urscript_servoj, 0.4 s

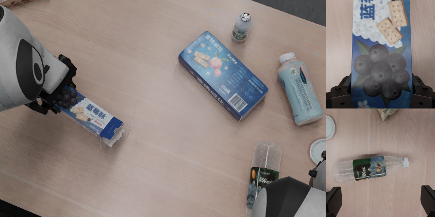R joints 1 -41 0 -154 0 112 45, 321 -246 303, -2 1 -100, -100 -2 2, 85. L joints -7 -1 20 -152 -24 142 92, 380 301 96, -7 -28 -96, -97 24 0, 50. Camera 151 -25 1252, 24 9 -97, 34 -94 0
servoj([0.0196, -0.7240, -0.0057, -2.6939, 0.0001, 1.9496, 0.7850]) # right
rq_move(0) # right
servoj([-0.1234, -0.0107, 0.3485, -2.6581, -0.4131, 2.4706, 1.6008]) # left
rq_move(104) # left

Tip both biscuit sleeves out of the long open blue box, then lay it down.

servoj([-0.1739, -0.0550, 0.2633, -2.7368, -0.2312, 2.6271, 1.3178]) # left
rq_move(224) # left
